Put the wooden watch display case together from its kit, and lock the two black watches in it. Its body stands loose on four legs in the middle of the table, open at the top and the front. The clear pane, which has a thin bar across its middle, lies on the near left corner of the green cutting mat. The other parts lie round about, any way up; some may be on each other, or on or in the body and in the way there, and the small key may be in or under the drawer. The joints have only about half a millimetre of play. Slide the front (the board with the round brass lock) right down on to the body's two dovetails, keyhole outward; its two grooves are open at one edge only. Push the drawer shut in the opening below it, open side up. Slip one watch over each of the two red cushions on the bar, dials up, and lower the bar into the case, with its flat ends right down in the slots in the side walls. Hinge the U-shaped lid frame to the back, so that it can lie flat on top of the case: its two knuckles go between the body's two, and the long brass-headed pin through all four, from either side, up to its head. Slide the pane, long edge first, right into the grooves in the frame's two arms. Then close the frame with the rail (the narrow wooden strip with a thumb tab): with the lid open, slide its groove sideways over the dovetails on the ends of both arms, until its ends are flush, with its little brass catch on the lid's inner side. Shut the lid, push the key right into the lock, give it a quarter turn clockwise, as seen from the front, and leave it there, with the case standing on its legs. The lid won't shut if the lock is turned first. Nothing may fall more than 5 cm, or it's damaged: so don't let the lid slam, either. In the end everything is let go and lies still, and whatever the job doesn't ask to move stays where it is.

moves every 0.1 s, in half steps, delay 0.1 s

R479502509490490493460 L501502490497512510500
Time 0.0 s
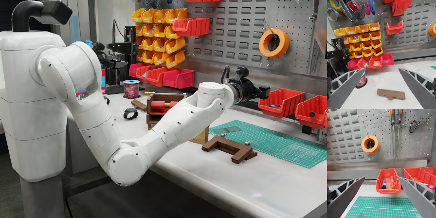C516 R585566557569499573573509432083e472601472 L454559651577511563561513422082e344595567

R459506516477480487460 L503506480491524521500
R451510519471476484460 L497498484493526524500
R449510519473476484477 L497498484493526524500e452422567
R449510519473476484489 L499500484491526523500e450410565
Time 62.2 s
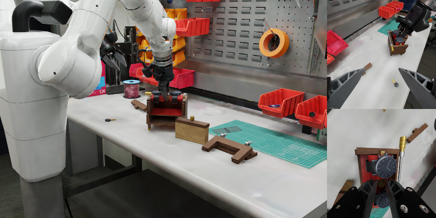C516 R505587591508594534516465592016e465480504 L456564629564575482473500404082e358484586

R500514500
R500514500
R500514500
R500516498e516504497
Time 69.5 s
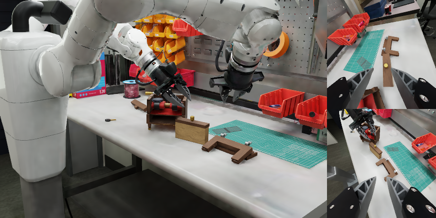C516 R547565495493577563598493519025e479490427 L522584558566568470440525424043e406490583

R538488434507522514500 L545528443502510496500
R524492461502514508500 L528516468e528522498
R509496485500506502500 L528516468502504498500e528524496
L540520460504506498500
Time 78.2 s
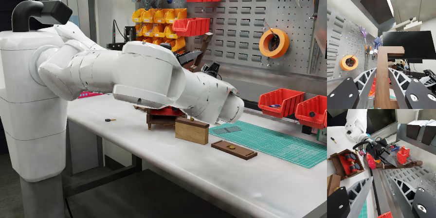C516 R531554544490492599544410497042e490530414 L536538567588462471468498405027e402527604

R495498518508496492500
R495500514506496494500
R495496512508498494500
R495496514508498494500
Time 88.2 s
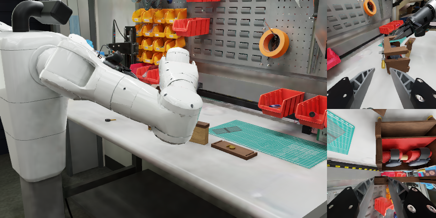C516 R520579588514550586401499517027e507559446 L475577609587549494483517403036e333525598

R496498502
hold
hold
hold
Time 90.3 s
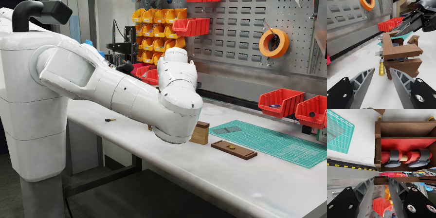C516 R520578588514550586401500517027e507559447 L485587607587549494483517403036e349516604

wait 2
L500500500500500502464
L500500500500500502464
L500500500500500500478
L500500500500500500487
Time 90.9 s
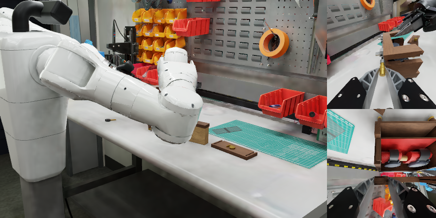C516 R520578588514550586401500517027e507559447 L486587608587550494483517403014e349516604

L500500500500500500487
L500500500500500500487
L490500501
L482500503
L474498504
L472498506
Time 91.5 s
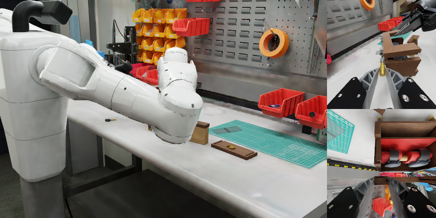C516 R520578588514550586401500517027e507559447 L483586608587549494483517403014e347517603

L468498506
L462500506
L460500506
L460500506
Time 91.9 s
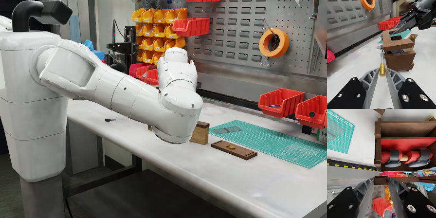C516 R520578588514550586401500517027e507559447 L476586609587550494483518403014e338522600

L460500506
L462500506
L462498506
L462498506
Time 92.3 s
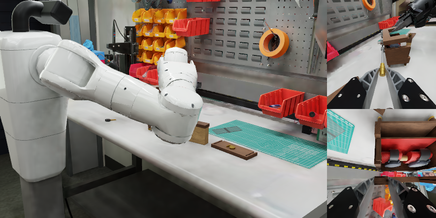C516 R520578588514550586401500517027e507559447 L468587611587550494483518403014e329534595

L462498506
L462496506
L466496506
L472496506
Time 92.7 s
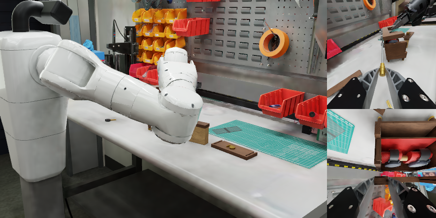C516 R520578588514550586401500517027e507559447 L459587612587550494483517403014e322549587

L476498505
L486498503
L490498503
L488500503
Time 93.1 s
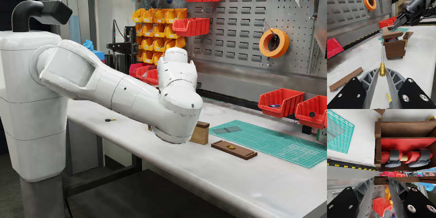C516 R520578588514550586401500517027e507559447 L456586612587550494483517403014e320553583

L486500503
L484500503
L484500503
L488500503
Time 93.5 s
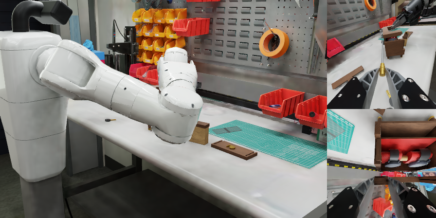C516 R520578588514550586401500517027e507559447 L453586613587549494483517403014e318555581

L496500500
L498500500
hold
hold
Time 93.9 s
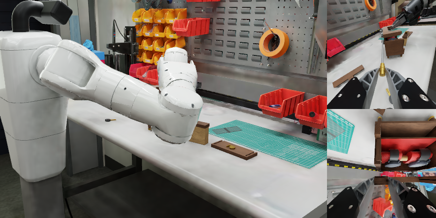C516 R520578588514550586401500517027e507559447 L452586613587549494483517403014e318556580

R498504502502500504490
R496510504503498510490
R496514502503498510490
R502512500
R502512500
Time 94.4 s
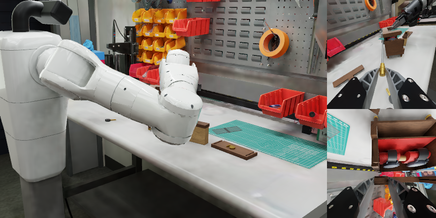C516 R519579589511549587401495515027e507559446 L452586613587549494483517403014e318556580

R508510498
R508508498
R506510498498500494490
R502512498497500490490
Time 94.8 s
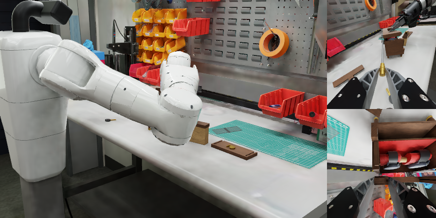C516 R520581589512549586401496516027e506560446 L452586613587549494483517403014e318556580

R500514498500500492490
R500512498
R500512498
R500504500
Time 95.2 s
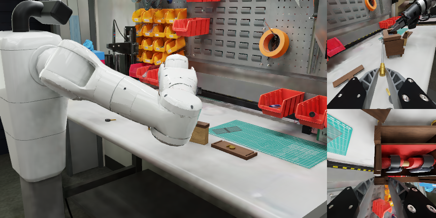C516 R520583589513549586401500516027e506560446 L452586613587549494483517403014e318556580

hold
hold
R500502498498500500514
R500502498498500500510
R500500500500500500507
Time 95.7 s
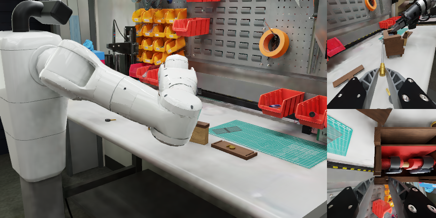C516 R520583589513549586401500515036e506560445 L452586613587549494483517403014e318556580

hold
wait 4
R499492482
R496484468
R496480466
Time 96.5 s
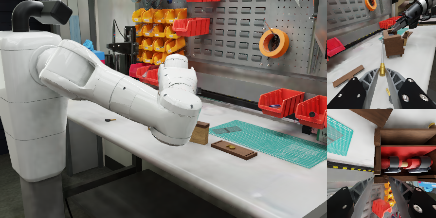C516 R520582587513549586401500515036e506559444 L452586613587549494483517403014e318556580

R495488482
R497492486
R497492484
R499490482
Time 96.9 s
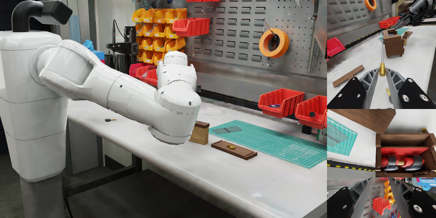C516 R519579582514549586401500516036e505556439 L452586613587549494483517403014e318556580

R497492486
R497492486
R497492486
R497492486
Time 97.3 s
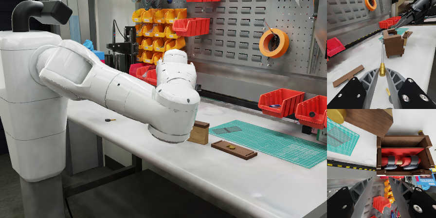C516 R519578579514549586401500516036e504555437 L452586613587549494483517403014e318556580

R498496492
R500498496
hold
hold
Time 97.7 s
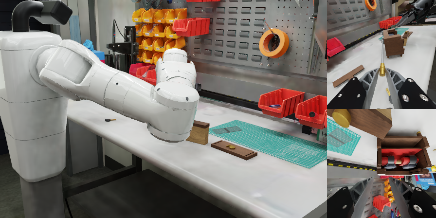C516 R518577578514549586401500516036e504553435 L452586613587549494483517403014e318556580

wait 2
L504504498
L506506496500496502490
L510504495
L512502495
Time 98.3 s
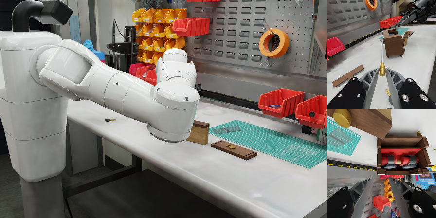C516 R518577578513549586401500515036e504553435 L453587613587550495485517403014e318556580

L514502497
L516502497
L512500497
L512500497
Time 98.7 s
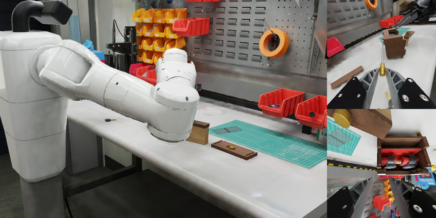C516 R518577578513549586401500515036e504553435 L455587612586550496485517403014e319554583

L514500497
L514500497
L514500497
L514500497
